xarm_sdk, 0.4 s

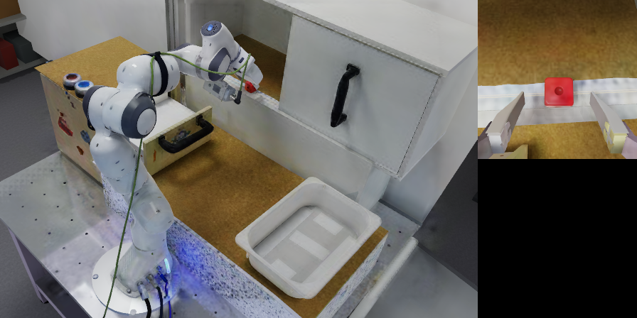R 590 101 278, 59 -2 -80, -4 -100 0, 80. Camera -560 -814 1181, 58 47 -66, 67 -74 5
arm.set_servo_cartesian([589.8, 100.9, 278.4, -179.7, -36.5, -2.6])
arm.set_gripper_position(850)

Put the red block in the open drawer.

arm.set_servo_cartesian([604.4, 100.3, 261.3, -179.7, -33.6, -2.7])
